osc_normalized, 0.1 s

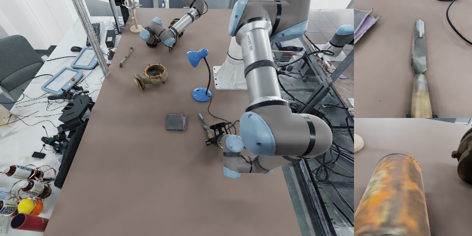R 619 -403 54, -15 -74 -66, -98 5 17, 17. L 185 571 20, 18 -53 -83, -94 -33 0, 30. Camera 374 1119 1007, 3 -58 -81, -100 -3 -1

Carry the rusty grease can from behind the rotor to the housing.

[-0.005, -0.047, 0.076, 0.145, -0.008, 0.000, 1.00, 0.063, -0.019, 0.129, 0.002, 0.006, 0.011, 1.00]
